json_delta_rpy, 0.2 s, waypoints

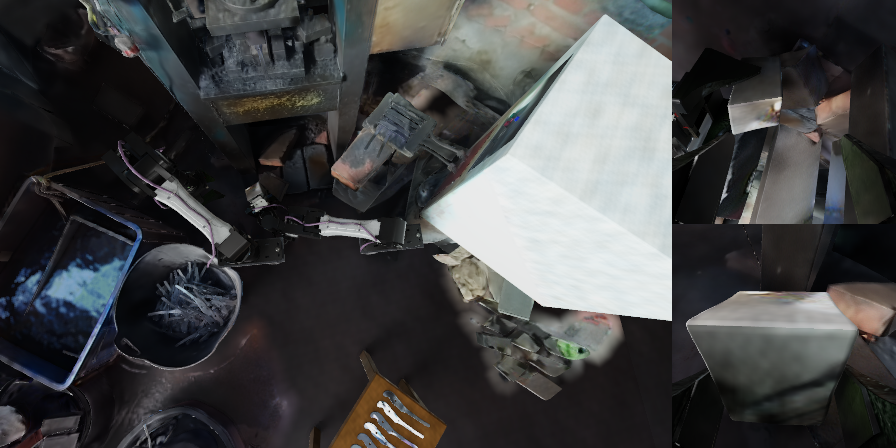R 271 255 160, 89 45 -8, 46 -88 13, 79. L 285 398 278, -9 -26 -96, 86 47 -21, 86. Camera -92 -2 1323, 18 -6 -98, -10 -99 4

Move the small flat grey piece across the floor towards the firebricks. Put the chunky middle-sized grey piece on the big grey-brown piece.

{"right": {"position": {"x": 2.0, "y": 1.4, "z": 1.9}, "rotation": {"roll": 0.4, "pitch": 0.0, "yaw": 0.0}, "grip": 0.44}, "left": {"position": {"x": -7.1, "y": -1.3, "z": 0.0}, "rotation": {"roll": -1.7, "pitch": 2.1, "yaw": -0.9}, "grip": 1.00}}
